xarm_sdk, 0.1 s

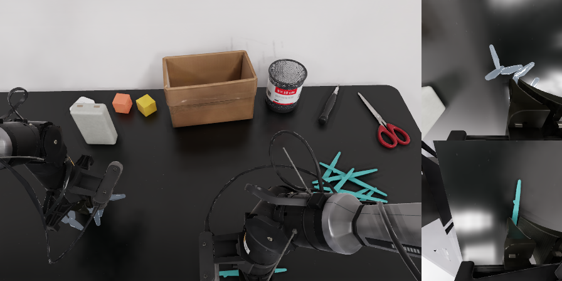R 181 -34 13, 0 6 -100, 100 5 0, 17. L 303 281 12, 1 -1 -100, -98 22 -1, 8. Camera 22 29 593, 61 0 -79, -1 -100 -1
right.set_servo_cartesian([180.9, -34.3, 13.1, 179.9, -3.5, 92.6])
right.set_gripper_position(144)
left.set_servo_cartesian([303.1, 280.8, 12.2, -179.2, -0.2, -102.7])
left.set_gripper_position(64)

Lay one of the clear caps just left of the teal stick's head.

right.set_servo_cartesian([186.8, -43.4, 39.0, 180.4, -3.1, 86.6])
right.set_gripper_position(148)
left.set_servo_cartesian([300.9, 280.8, 25.0, -179.8, -0.2, -102.8])
left.set_gripper_position(0)
